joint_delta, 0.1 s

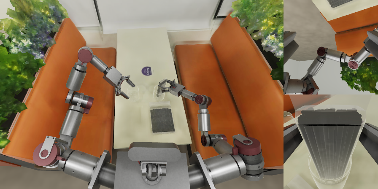R joints 135 -89 -73 -69 35 62 -44, 636 -108 222, 67 60 -43, 66 -75 0, 71. L joints -7 82 -63 -43 -89 110 -130, 421 112 410, -24 -66 -71, 94 -35 1, 81. Camera -129 32 1257, 54 2 -84, 2 -100 -1

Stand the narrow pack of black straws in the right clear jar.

R498501500504503498497496 L500500500500500500500502
